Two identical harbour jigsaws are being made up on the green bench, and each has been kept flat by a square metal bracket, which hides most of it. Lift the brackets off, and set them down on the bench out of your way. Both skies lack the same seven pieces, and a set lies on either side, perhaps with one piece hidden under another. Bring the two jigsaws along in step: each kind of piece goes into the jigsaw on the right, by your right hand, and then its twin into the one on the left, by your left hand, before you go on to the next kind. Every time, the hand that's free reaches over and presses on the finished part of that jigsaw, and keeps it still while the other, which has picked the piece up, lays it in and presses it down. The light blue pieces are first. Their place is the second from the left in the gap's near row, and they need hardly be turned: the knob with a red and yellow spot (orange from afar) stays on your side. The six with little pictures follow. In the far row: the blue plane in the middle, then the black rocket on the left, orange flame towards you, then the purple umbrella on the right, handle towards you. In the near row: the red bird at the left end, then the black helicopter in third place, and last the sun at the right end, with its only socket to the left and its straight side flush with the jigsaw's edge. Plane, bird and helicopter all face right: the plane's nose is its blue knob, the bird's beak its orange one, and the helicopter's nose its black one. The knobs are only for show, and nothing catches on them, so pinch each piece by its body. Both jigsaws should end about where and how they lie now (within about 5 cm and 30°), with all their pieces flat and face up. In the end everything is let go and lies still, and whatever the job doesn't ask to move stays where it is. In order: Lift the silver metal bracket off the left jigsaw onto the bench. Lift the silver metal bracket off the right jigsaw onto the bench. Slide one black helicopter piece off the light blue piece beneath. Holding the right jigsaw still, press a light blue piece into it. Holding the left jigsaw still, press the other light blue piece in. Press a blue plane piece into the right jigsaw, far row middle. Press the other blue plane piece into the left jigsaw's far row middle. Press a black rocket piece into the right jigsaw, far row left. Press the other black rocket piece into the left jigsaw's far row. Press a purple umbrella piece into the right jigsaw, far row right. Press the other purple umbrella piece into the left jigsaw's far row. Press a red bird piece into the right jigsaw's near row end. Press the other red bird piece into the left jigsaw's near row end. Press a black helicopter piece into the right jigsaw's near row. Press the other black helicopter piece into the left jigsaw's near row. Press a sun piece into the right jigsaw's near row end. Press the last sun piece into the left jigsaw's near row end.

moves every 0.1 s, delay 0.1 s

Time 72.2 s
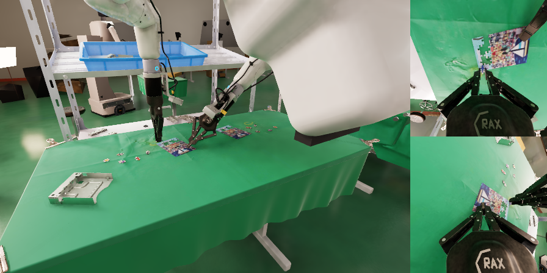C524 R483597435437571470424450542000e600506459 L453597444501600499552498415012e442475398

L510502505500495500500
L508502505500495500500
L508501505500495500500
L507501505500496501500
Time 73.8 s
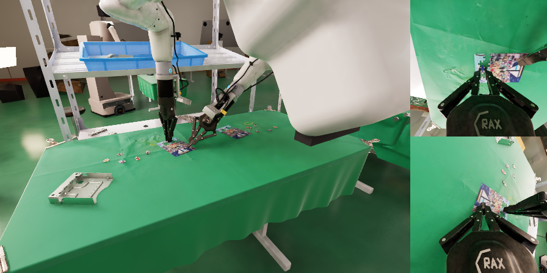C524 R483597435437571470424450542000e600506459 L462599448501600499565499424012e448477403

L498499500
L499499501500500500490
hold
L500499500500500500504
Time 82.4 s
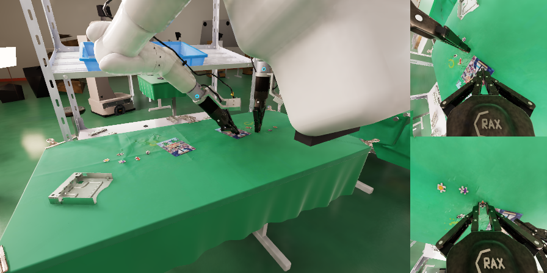C524 R561598479500600496443497418017e607476468 L537598464563572530485549414000e446509387

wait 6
R494492501501501500492 L500502500
R488484502501502500492 L500503500
R477484504501503501493 L500504500
R471488504500505501490 L501503501
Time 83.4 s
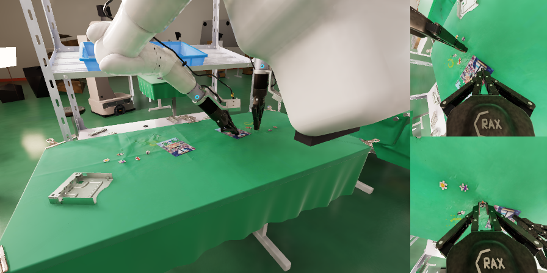C524 R559594480501600497442498419017e605475469 L537599464563572530485549414000e447509386

R467495503501506501490 L501502501
R465501503501506501490
R465504504501506501490 L500502500
R465504505501507501490 L500502500
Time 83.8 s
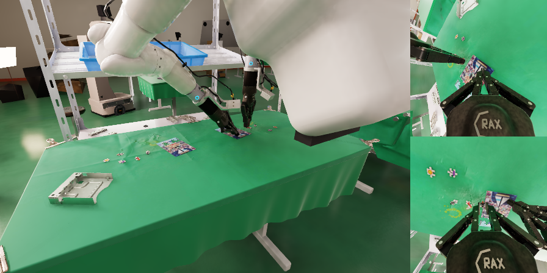C524 R547593482500600499435499424017e594474470 L537599465563572530485549414000e447510386

R465504504501506501490 L500502500
R465504504501507501490
R467504503501506501490e468500496 L500502499
R471504502501505501490e472499496 L500502499
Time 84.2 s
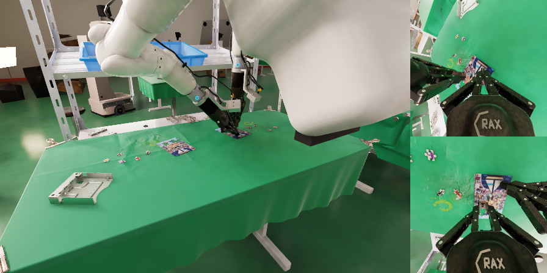C524 R534594485499600500428499431017e582476469 L537599465563571530485549414000e447510386

R477502502501504500490 L500502499
R481502501 L499501499
R485502500500502500490 L499501499
R489502500
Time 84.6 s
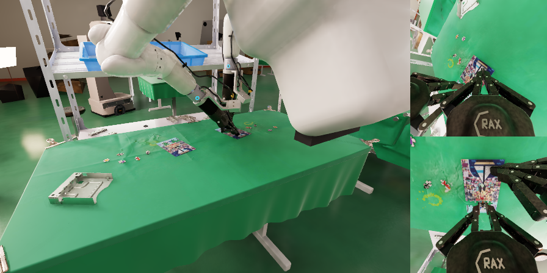C524 R525595486499600502424500434017e573476468 L537599465563571530485549414000e447510386

R491502499
R492502499499501501490
R492502498
R495502499
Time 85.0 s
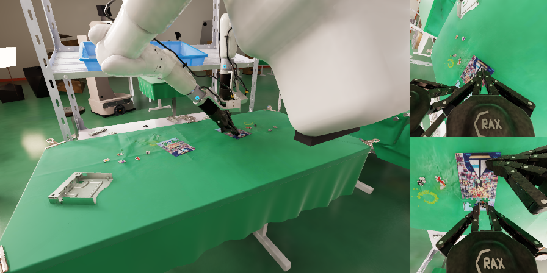C524 R522596487498600502424500435017e569476467 L537599465563571530485550414000e447510386

R494502498
R495503499
R495502499
R496502498
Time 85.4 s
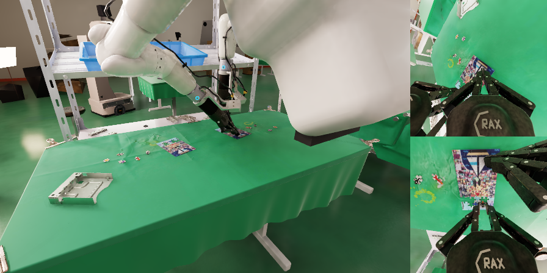C524 R521596487498600502424500436017e568477466 L537599465563571530485549414000e447510387

R497501498
R498501498
hold
hold
hold
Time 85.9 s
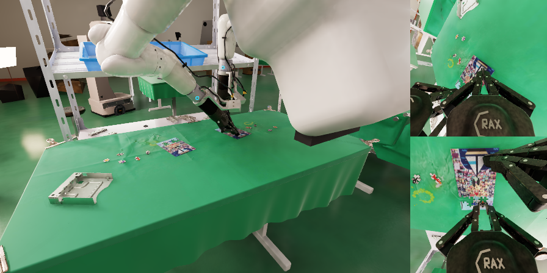C524 R520597486498600501424500436017e567477466 L537599465563571530485549414000e447510387

hold
hold
hold
R500500500500501500514
R500500500500501500506
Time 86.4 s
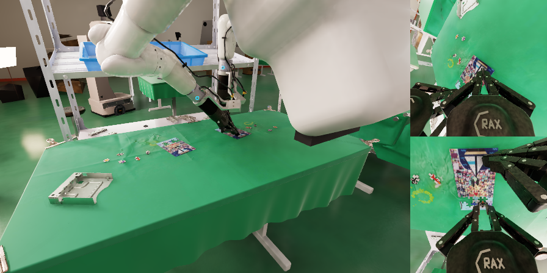C524 R520597486498600501423499436018e567477466 L537599465563571530485549414000e447510387

R500501500
R500502500
R500502500500500500476
R500501501501500500477
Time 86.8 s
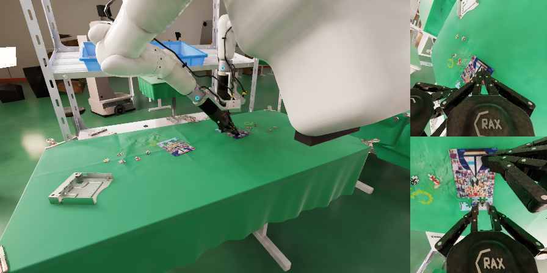C524 R520597486498600501423499436018e567478466 L537599465563571530485549414000e447510387

R501502501501500500487
R502503501
R502503502 L500501499
R501503501 L500502499
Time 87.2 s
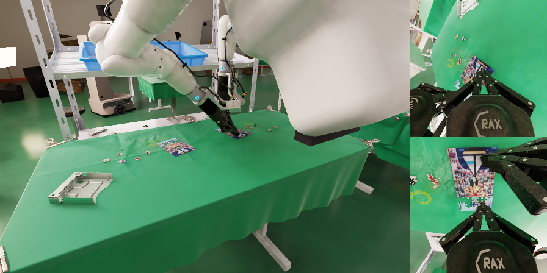C524 R519598486497600502423499436000e568478466 L537599465563571530485549414000e447510387

R501502501
R501502502
R500501502 L500501500
L500500500
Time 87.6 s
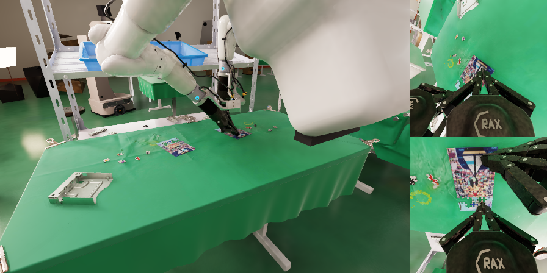C524 R519598486498600502423499436000e567478466 L537599465563571530485550415000e447510387

hold
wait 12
R500493502 L500493500
R500486502 L500486500
R497484496500501501500 L489478497502503502500
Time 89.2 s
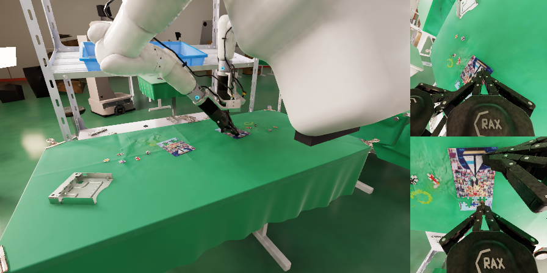C524 R519596486498600502423499436000e567477466 L537599464563572529484548414000e446509386

R494487491499503501500 L479472498505505503500
R494491490498503501500 L476474500505504503500
R493491491499503502500 L476473499505503503500
R493492489499503502500 L476471497505505503500
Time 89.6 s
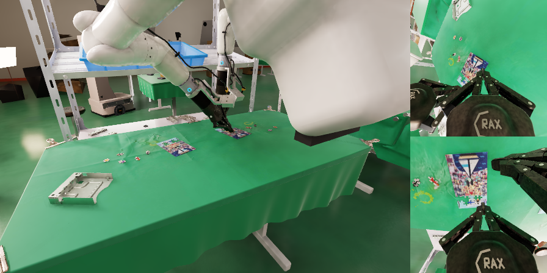C524 R517592483496600500421497439000e568474467 L528593460560575527476550417000e441503384

R493492490499503502500 L475471498506505503500
R491492489498504503500 L474476498507506504530
R490493487498505504500 L472481496507509506530
R490496487497507505500 L471488496508511508524
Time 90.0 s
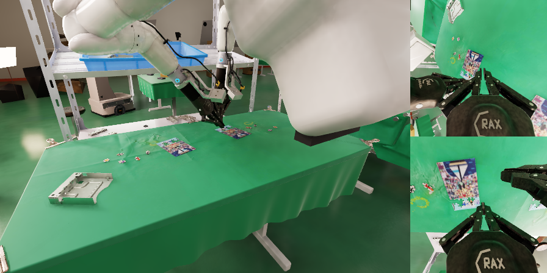C524 R514589478492600498417493444000e570473467 L517586456557578526463553423014e435496380

R490498486496508506500 L473492498509513509507
R491500487496509505500 L474496496509514509500
R491501487496508505500 L474496497508514509500
R490502487496507505500 L474497497508514509500
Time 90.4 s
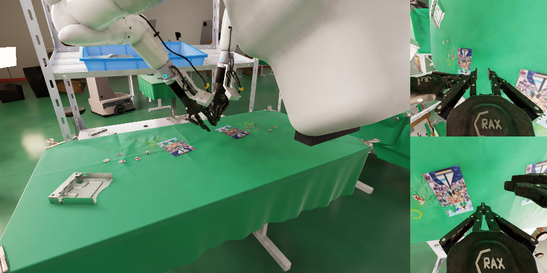C524 R510588473484599495412483455000e575474469 L504586452551583523441553439029e432492378

R492502487496508505500 L475497498508514509500
R492502487495508505500 L474498496507514508500
R492502488495508505500 L474498496507515508500
R492502488495508504500 L475498496507514508500
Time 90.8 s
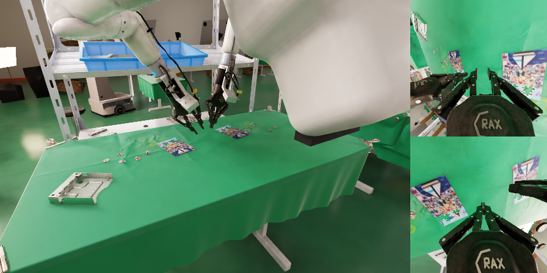C524 R506589468476597490409474466000e580477469 L492587448544587520423548459029e430489377

R491502487495507504500 L475498496507515508500
R491502487495508505500 L474499495506516508500
R492502487495508505500 L474499496505515508500
R493503488495508504500 L475499496505515508500
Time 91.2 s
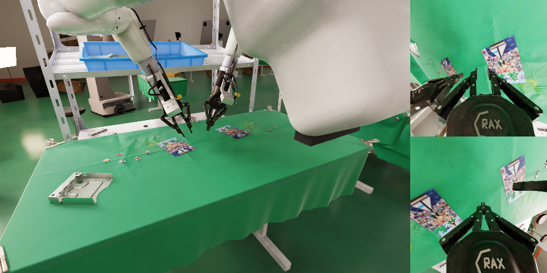C524 R502590462469594486408466479000e585481469 L480589444537591517410540482029e429486375

R491502488494508504500 L475499496506516508500
R491502488494507504500 L475499496505516508500
R492502488494507504500 L475499496505516507500
R492502487494507504500 L475499498504517507500
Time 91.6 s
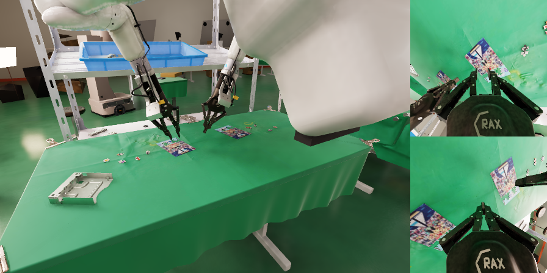C524 R499591457461591483409460492000e589485468 L469590440529595514404529506029e428484374

R491502487494508504500 L474500496504516507500
R491502487494508504500 L476500498504517507500
R492502487494507504500 L475500496503517507500
R492503488493507504500 L475500497503517507500
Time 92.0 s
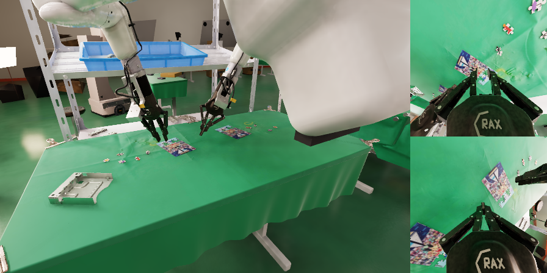C524 R495591452454586479411454506000e593489467 L457592435522597511407518531029e428482374

R491502487493507503500 L476500498503517506500
R492502487493507503500 L475501497502517506500
R491501487493506504500 L474501497502517506500
R492503487492507503500 L476500498502517506500
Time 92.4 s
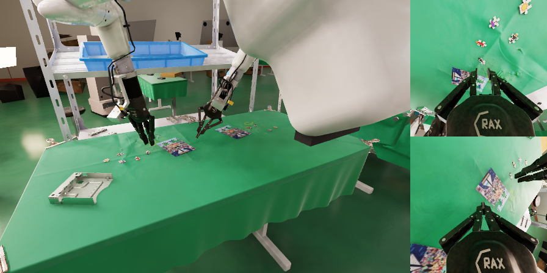C524 R491592447448582476415451518000e597494465 L445593431514599507417508555029e427481374

R491503488492507503500 L475501498501517506500
R491503488492507503500 L475501497501518506500
R491503487492507503500 L476501498501518506500e500490502
R492503488494505503500 L478501499500516505500e500490503
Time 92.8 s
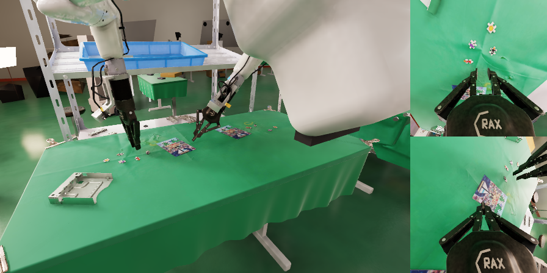C524 R488593441441576472420450532000e599499463 L434595426506600503433502575029e427480374

R493504490495504502500 L482499504501512503500
R494504492496503501500 L488499506502510502500
R496502494498502501500 L494500506502506501500
R497501496 L495501506502504501500
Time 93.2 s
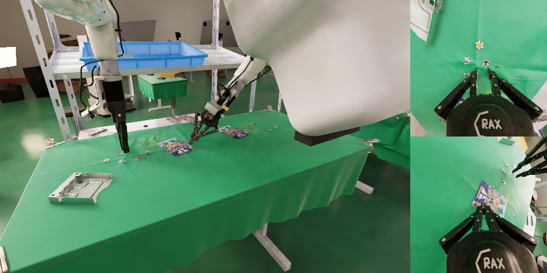C524 R485595437438573471423450539000e600503461 L426596424501600501447500585029e427478374

R498502497499501500500 L496501506501504501500
R498503496 L496502505501503500500
R498503496 L498501506502503500500
R499502496499500500500 L499501506502503500500
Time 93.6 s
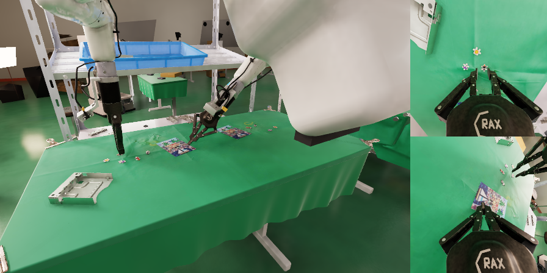C524 R484595436437572471424450541000e600504460 L422597422500600500451500587029e427478374

R499502496 L498501507501503500500e501495502
R498502497499501500500 L498502507501503500500e501495503
R498501498 L502499511503502499500
R500501498 L505498512503501499500
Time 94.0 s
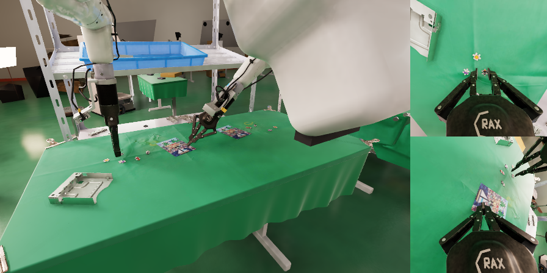C524 R483596435437572470424451542000e600504460 L420599421498600499454500589029e427477375

L505498510
L505498510
L505498510
L505498510
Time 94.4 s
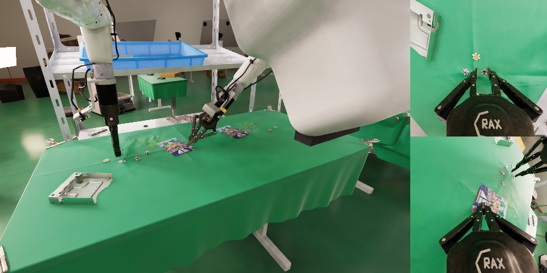C524 R483596435437571470424450542000e600505460 L420599421499600500454500589029e427477374

L504498508
L503499506
L502499504
L501499502
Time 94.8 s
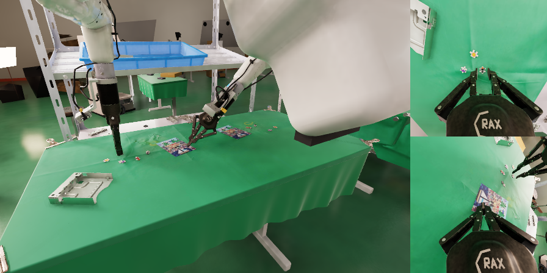C524 R483596435437572470424451542000e600505460 L421598423499600501454499589029e427477375

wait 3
L501503500
L502505499
L501506499
L499506498
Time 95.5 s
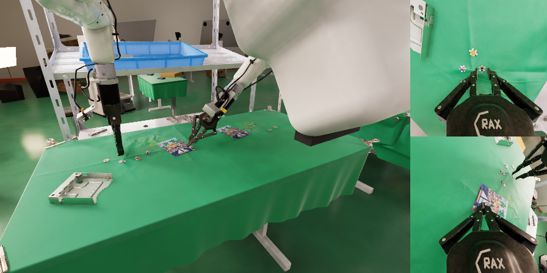C524 R483596435437572470424451542000e600505460 L422599424500600502454498589029e427477375

L499504498500500500492
L499503498500500500492
L499502499499500500488
L499501499499500500492
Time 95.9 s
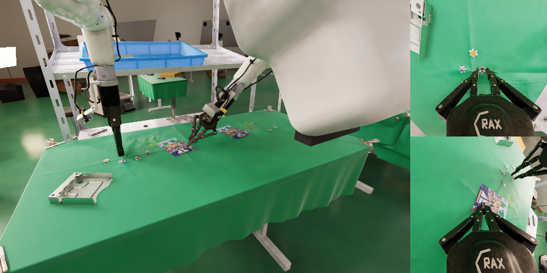C524 R483596435437572470424451542000e600505460 L421600424500600502454498589022e427478374

L500501499500501500494
L500501498
L499501498
L499501499
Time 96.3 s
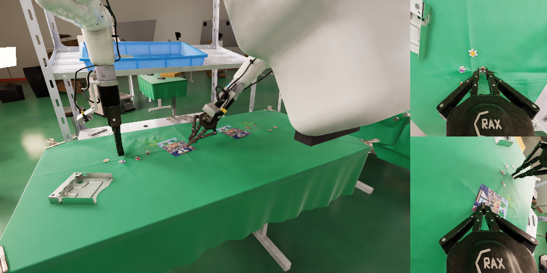C524 R483596435437572470424451542000e600505460 L421600424500600502454498589017e427478375

hold
hold
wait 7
R500501500 L504493502499497501493
R500503500 L509485505499493501493
